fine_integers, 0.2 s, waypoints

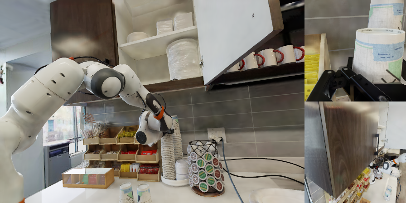R 843 87 344, 96 28 -3, 28 -96 -3, 74. Camera 7 -603 471, 71 69 8, 70 -71 -9
84294,8727,34438,-20934,-2647,-20232,7402

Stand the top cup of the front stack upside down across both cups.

84024,8875,33025,-20906,-2701,-20204,7460
